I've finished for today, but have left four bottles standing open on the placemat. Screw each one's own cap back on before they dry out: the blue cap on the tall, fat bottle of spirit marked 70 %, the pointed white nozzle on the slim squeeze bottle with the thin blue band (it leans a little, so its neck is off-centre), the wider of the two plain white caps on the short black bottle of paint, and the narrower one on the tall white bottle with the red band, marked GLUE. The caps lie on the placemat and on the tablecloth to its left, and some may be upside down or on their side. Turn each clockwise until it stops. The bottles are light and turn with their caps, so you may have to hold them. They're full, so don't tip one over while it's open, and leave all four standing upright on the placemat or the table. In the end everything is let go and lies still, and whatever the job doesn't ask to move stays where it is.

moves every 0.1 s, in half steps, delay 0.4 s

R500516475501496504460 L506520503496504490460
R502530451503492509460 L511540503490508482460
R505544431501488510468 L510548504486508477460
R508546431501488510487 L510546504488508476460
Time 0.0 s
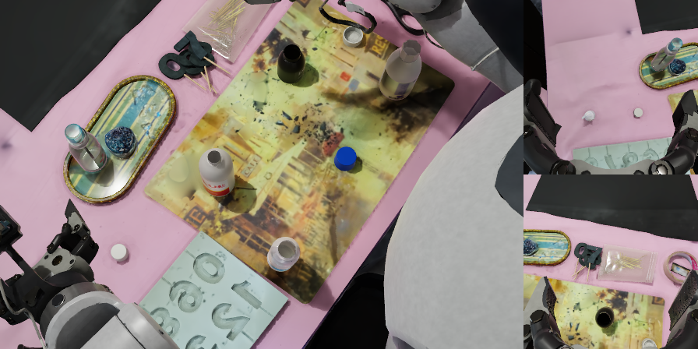C571 R496690396424553538544500590121e606690334 L428686297439554558569501572121e523686218

R509540441500492508500 L510538507490508482468
R506540441500492508500 L510540507487508481482
R505542436501490510500 L514546509486508477495e453492495
R506544441501490507500 L511538509489506480500e453490490
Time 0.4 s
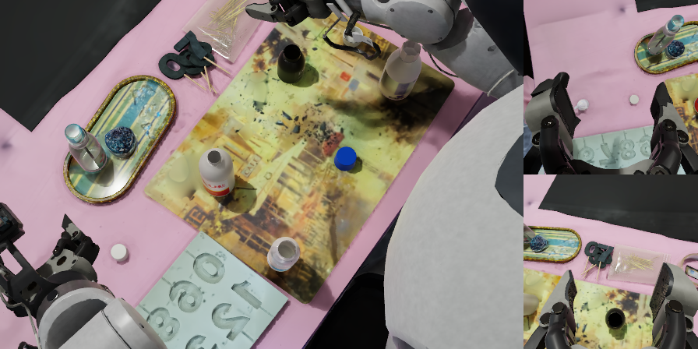C571 R496696386418546534538501592078e613689327 L431696297452568556573495568064e518686219

R508544442501490507500 L510540504486504483500
R506544438501490510500 L514546509483504480500
R506544441500490506500 L513542510485504481500e455488499
R506544441500490506500 L513538513483502483500e449484497
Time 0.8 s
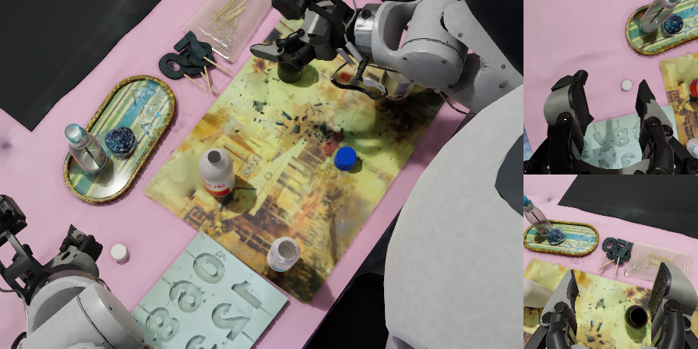C571 R497702375413539530533502594078e622685320 L433704298465578552575490565046e511685220

R505540439503490509500 L514544509479502484500
R506542441501490507500 L514538511482502484500
R506542441503490509500 L514540511480500486500e427466485
R505544439501490510500 L511544509475500488500
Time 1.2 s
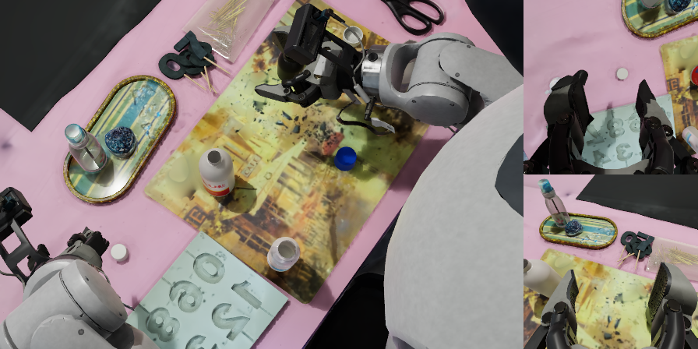C571 R497708364408531525527502596078e627682316 L436713299477588542574488566046e503683220

R506542443501492507500 L511540509476502490500
R505540445501492507500 L513538510477500488500e433458512
R502538445503492509500 L510540507477498491500
R502538448501492507500 L508536506479500493500
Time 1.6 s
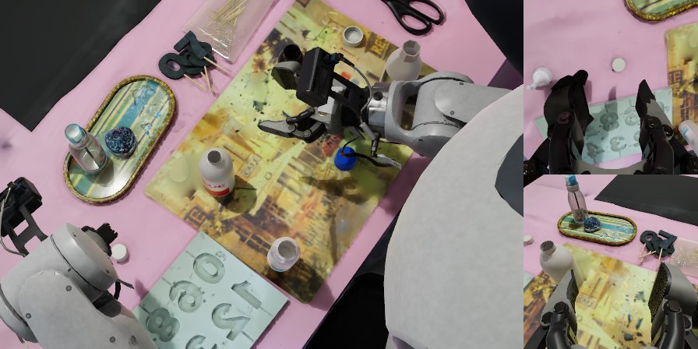C571 R498716352405524519520502598078e630680315 L439721302487595529573489568046e491678220

R500524469501494504500 L508522506487500496500e462472515
R499516476501496504500 L504516504489500497500
R499514476501496504500 L501518501487498496500
R500518475501496504500 L506516506489498494500
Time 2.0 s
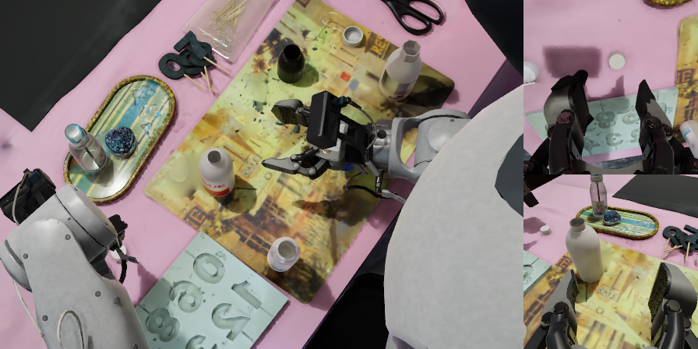C571 R499723341403518514514501599078e631680314 L442729304494599515571494570046e481672223

R499512482 L506512506492500497500e476478515
R499510484 L504510504493500499500
R497506486500498503500 L500510500493500499500
R499508487 L503510500494498497500
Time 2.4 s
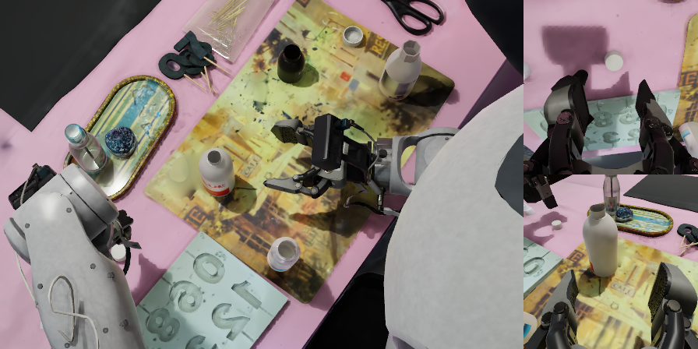C571 R499726337402514511511500599078e630680314 L443733304498600507570497571046e476668227

R499508487500498503500 L504510501494500497500e479476510
R499508487501498504500 L503510503493500499500e474470511
R497506491 L496504499494500503500
R499504496
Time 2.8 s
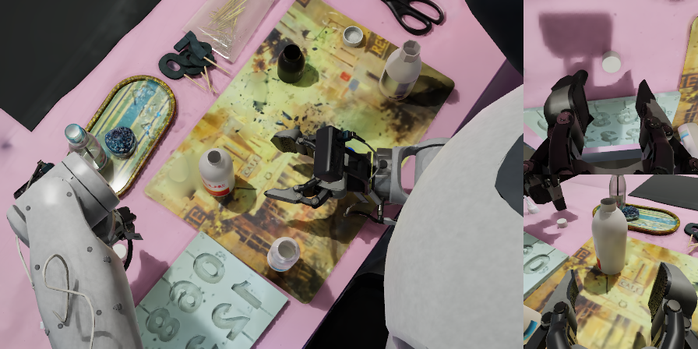C571 R499728334401513510510500599078e629681314 L444734305499600503570498571046e473665230

hold
hold
hold
R469506502 L497514500
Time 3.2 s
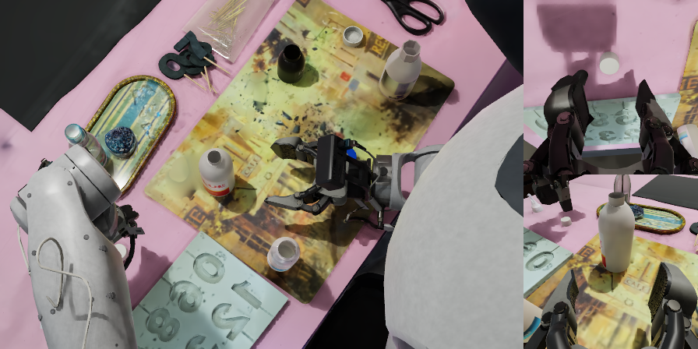C571 R499729332401511509509500600078e627682314 L445736305500600500570500571046e471662231

R441512505 L497528500
R429510508 L501536499
R453506507 L504524499e490488504
R463506505 L503518500e484482504
R466508502 L492514497
R463506502 L494516497
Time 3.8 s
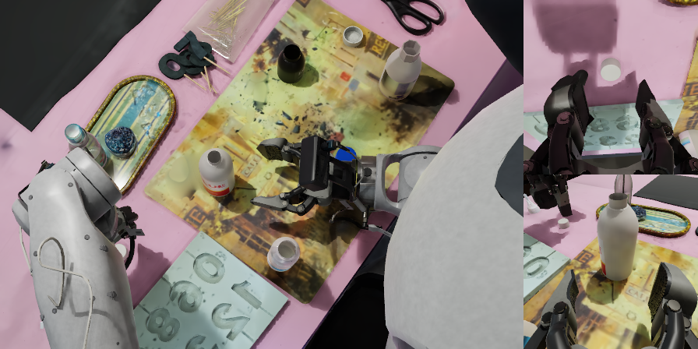C571 R490731333401512509509500600078e622684314 L444740305499600500570500572046e471662232

R469504502 L500514500
R477504503 L503512500
R482504501 L503510500e490488504
R484504501 L503510500e487484504
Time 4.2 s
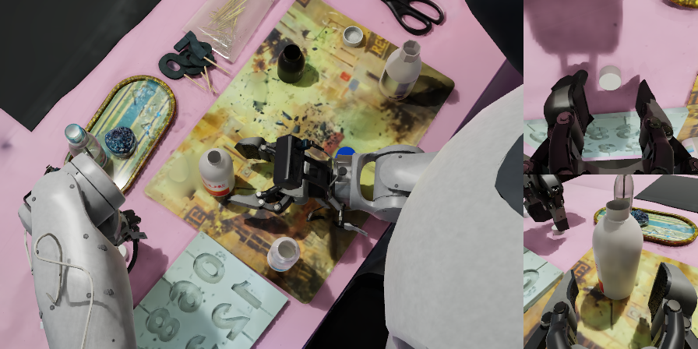C571 R484732334401511509510500600078e615687315 L444743305499600500570500572046e470661233

R484502501 L494506497
R484502501 L494506497
R484502501 L497506500
R490502501 L501504501
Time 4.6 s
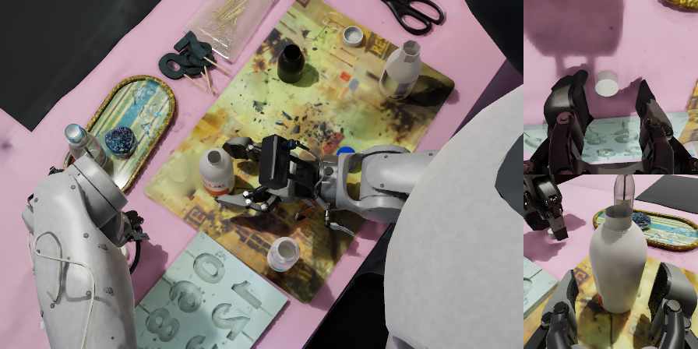C571 R480733334401511509510500600078e611688316 L445745306500600501570500571046e469661233

R496500501
Le493492504
Le493492504
L496500499
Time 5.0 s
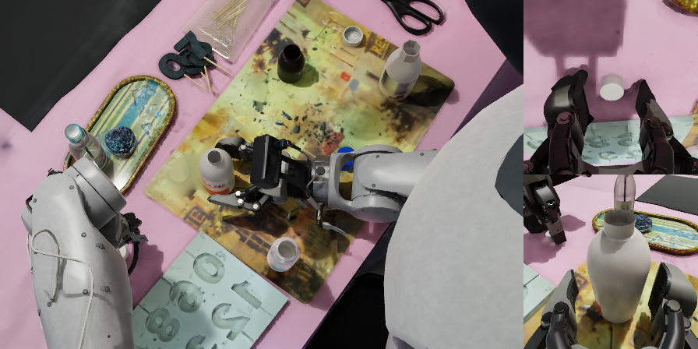C571 R477734334401511509510500600078e609689316 L444746305500600500570500572046e468659234

hold
hold
hold
hold
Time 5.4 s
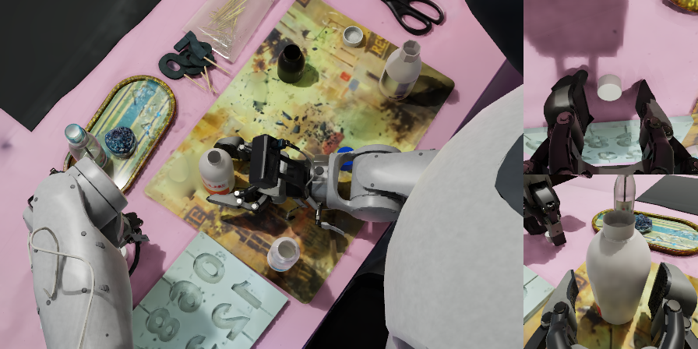C571 R477734334401511509510500600078e609689316 L444746305500600500570500571046e468659234

hold
hold
R500500500500500500460 L500500500499500499460
R500500500500500500460 L500500500499500499460
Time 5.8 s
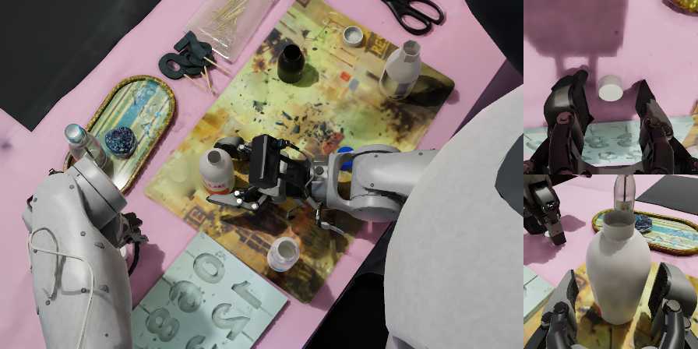C571 R477734334401511509510500600078e609689316 L444746305500600500570500571046e468659234

R500500500500500500460 L500500500500500500467
R500500500500500500460 L503500500500500500476
R500500500500500500460 L501500499500500500476
R500500500500500500460 L501502499500500500476
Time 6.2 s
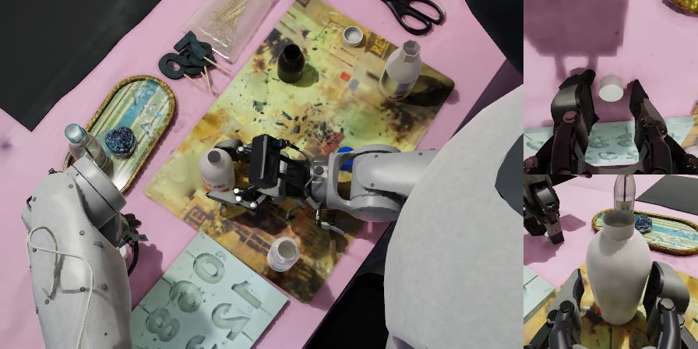C571 R477734334401511509510500600054e609689316 L444746305500600500570500572025e468659234

L517480509508498500490
L534456517516498502490
L542444526516500502490
L542444529511504500490
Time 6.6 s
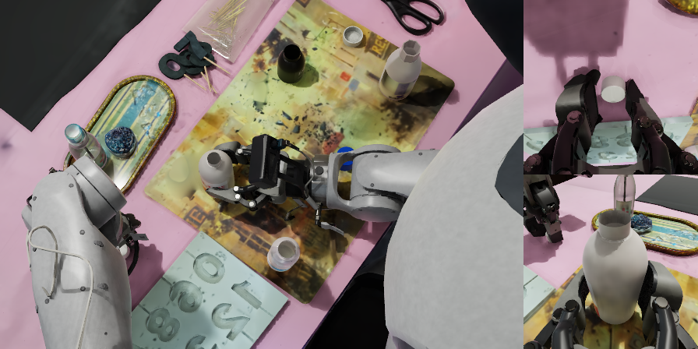C571 R477734334401511509510500600054e609689316 L444746305500600500570500571025e468659233

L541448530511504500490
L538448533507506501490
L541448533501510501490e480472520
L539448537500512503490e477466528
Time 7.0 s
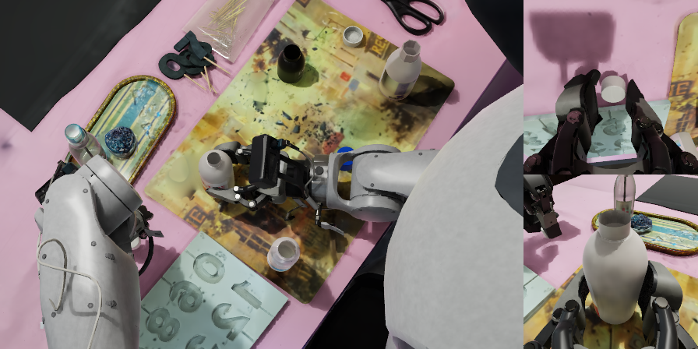C571 R477734334401511509510500600054e609689316 L452737309500600508570494571025e467658229

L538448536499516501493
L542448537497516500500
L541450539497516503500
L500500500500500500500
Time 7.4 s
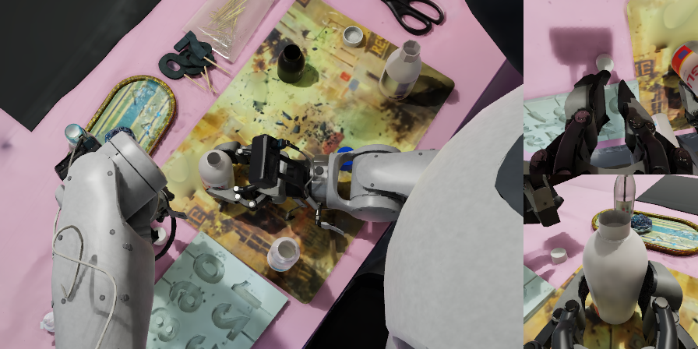C571 R477734334401511509510500600054e609689316 L460727315499599511573493567000e465655231

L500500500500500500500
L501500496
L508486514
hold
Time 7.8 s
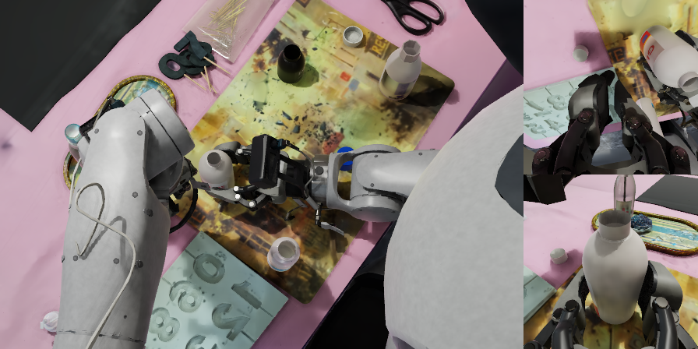C571 R477734334401511509510500600054e609689316 L466720321500600510579494561000e463651236

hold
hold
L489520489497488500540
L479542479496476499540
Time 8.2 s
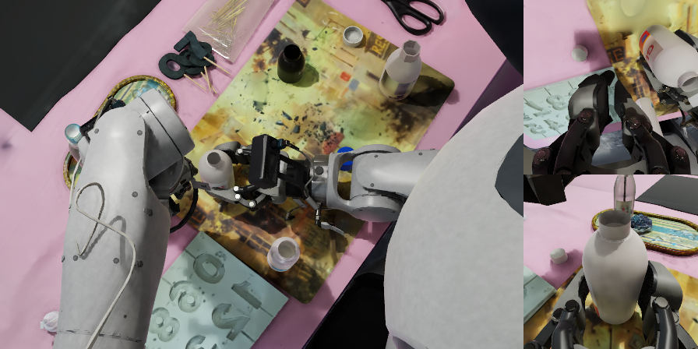C571 R477734334401511509510500600054e609689316 L466720321501600508579494561000e463651236

L475554471494470497536
L479546476496474499516
L485536481496480499505e500500494
L490522487497488497500e496492499
L487518487496490501500
L489518491496488501500
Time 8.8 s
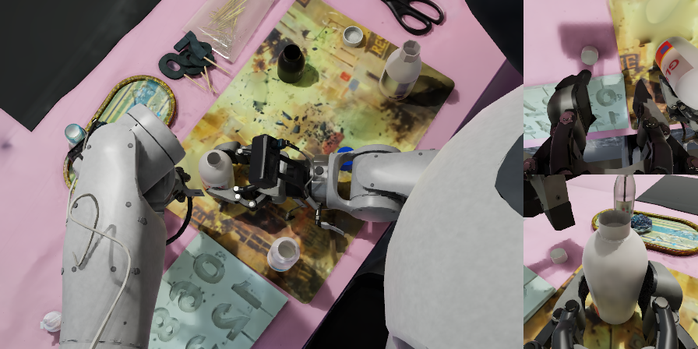C571 R477734334401511509510500600054e609689316 L462729316500600505567496574044e464653235

L493518493497490500500
L494516494497492500500
L494512494497492500500
L496512496497492500500
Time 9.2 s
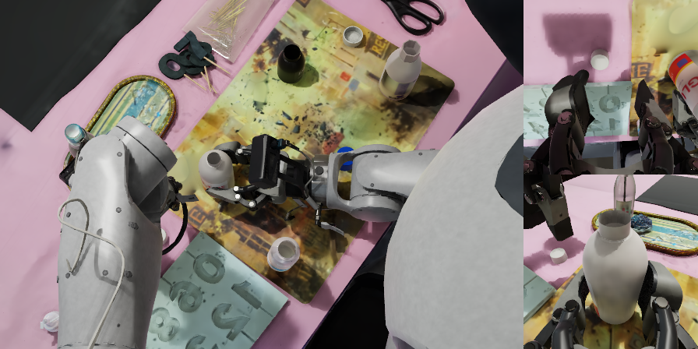C571 R477734334401511509510500600054e609689316 L460733314500600503560498580045e465654234

L496512496497494500500
L496512496500494500500e497496503
L497508497
L496502496
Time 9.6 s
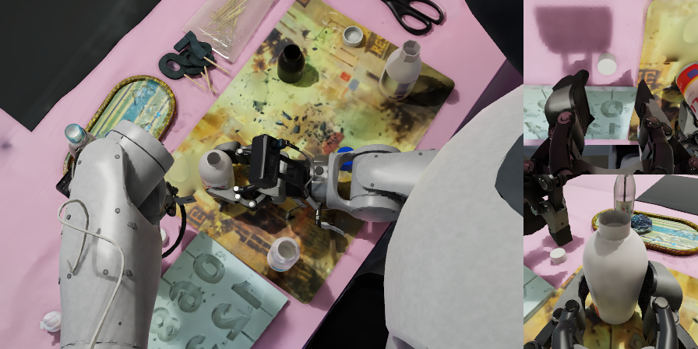C571 R477734334401511509510500600054e609689316 L459736312500600500555500583045e465655235

hold
hold
hold
hold
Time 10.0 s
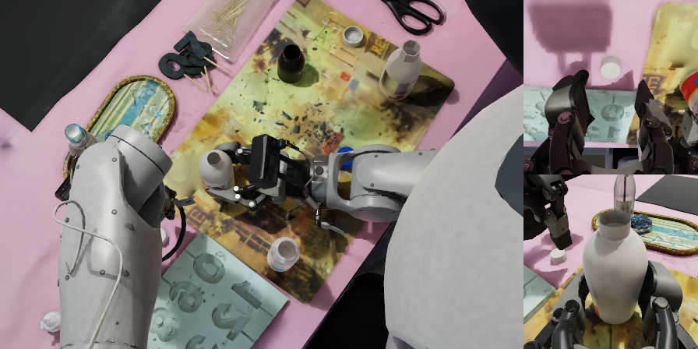C571 R477734334401511509510500600054e609689316 L458737312500600500553500585045e465655235

L500514500
L500526500
L503530500
L501524501
L501520501
L501516501
L501514501
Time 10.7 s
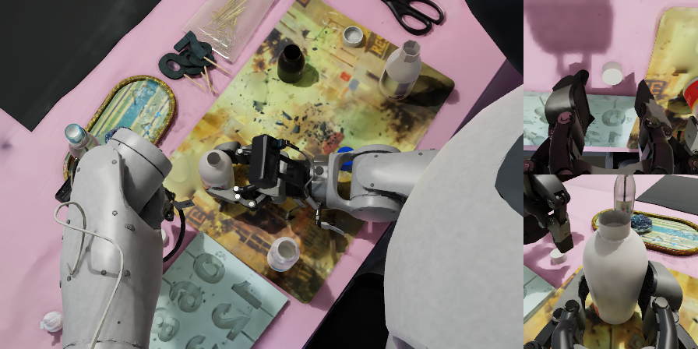C571 R477734334401511509510500600054e609689316 L458741312499600500553500585045e466656235

L500514503
L501514501
L501510501
L503504503
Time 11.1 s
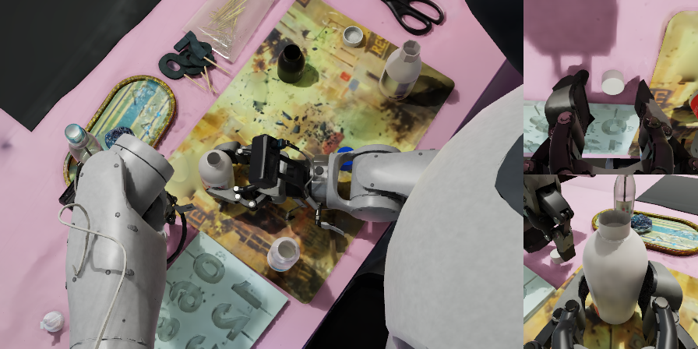C571 R477734334401511509510500600054e609689316 L458744312499600500553500585045e467657236

hold
hold
hold
hold
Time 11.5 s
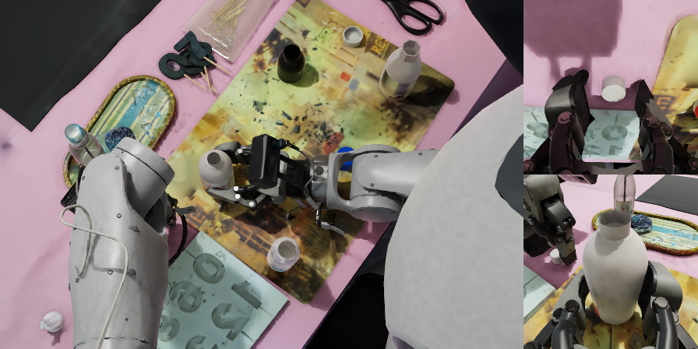C571 R477734334401511509510500600054e609689316 L458746311499600500553500585045e468658237

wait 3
L500500500499500499460
L500500500499500499460
L500500500500500500468
L500500500500500500476
L500500500500500500476
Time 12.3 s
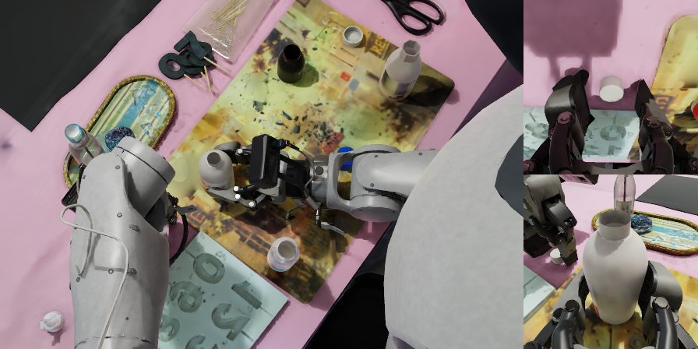C571 R477734334401511509510500600054e609689316 L458746312500600500553500585032e468658237

L499500499499500499476
L506472500508508500490
L513442504516516502490
L527416519517524500490
